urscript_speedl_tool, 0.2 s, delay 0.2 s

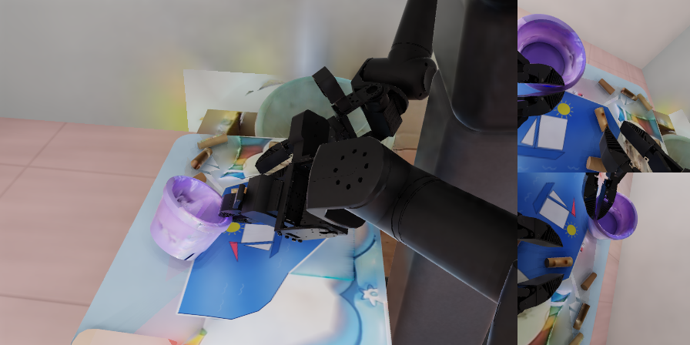R 15 541 746, -86 46 -23, -25 1 97, 42. L -45 524 626, -57 60 57, 79 58 18, 7. Camera 587, 0 58 81, 100 0 0

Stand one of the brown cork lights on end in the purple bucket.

speedl(in_tool([-0.031, 0.003, 0.057, 0.00, -0.02, -0.03]), a=5) # right
rq_move(170) # right
speedl(in_tool([0.000, 0.000, 0.000, 0.00, 0.00, 0.00]), a=5) # left
rq_move(255) # left
